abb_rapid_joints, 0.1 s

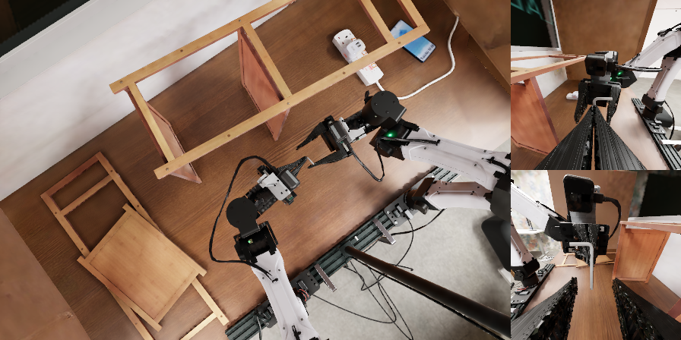R joints 15 85 45 37 -68 -4, 306 -1 275, 11 99 -1, 99 -11 2, 46. L joints -12 82 48 31 73 1, 302 24 306, 9 -100 -1, -100 -9 2, 3. Camera 293 165 950, 8 -7 -99, -59 -80 1
T_ROB_R: MoveAbsJ [15.4,85.0,45.1,36.9,-68.2,-4.3], vmax, fine, tool0;
T_ROB_R: g_MoveTo 45.6;
T_ROB_L: MoveAbsJ [-11.5,81.8,48.4,31.4,73.3,1.1], vmax, fine, tool0;
T_ROB_L: g_MoveTo 2.7;

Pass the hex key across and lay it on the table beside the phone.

T_ROB_R: MoveAbsJ [16.0,85.1,46.5,37.1,-68.8,-0.9], vmax, fine, tool0;
T_ROB_R: g_MoveTo 45.7;
T_ROB_L: g_MoveTo 0.0;
